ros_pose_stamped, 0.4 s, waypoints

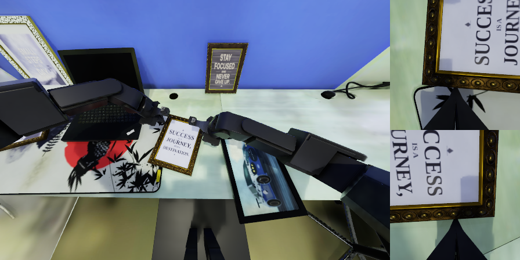R 460 -18 32, 26 30 -92, 94 -32 16, 0. L 526 179 46, 7 -41 -91, -95 24 -18, 0. Base. Camera 219 25 495, 50 1 -86, 0 -100 -1
right_pose: {position: {x: 0.4603, y: -0.0183, z: 0.0321}, orientation: {x: -0.786, y: -0.583, z: -0.198, w: 0.045}}
right_gripper: {position: 0.0000}
left_pose: {position: {x: 0.5255, y: 0.1788, z: 0.0456}, orientation: {x: 0.586, y: -0.782, z: 0.190, w: 0.096}}
left_gripper: {position: 0.0000}
base: {forward: 0.0000, left: 0.0000, turn_left: 0.000}

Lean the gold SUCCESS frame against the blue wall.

right_pose: {position: {x: 0.4645, y: -0.0072, z: 0.0539}, orientation: {x: -0.773, y: -0.591, z: -0.226, w: 0.047}}
left_pose: {position: {x: 0.5145, y: 0.1603, z: 0.0588}, orientation: {x: 0.565, y: -0.791, z: 0.208, w: 0.109}}
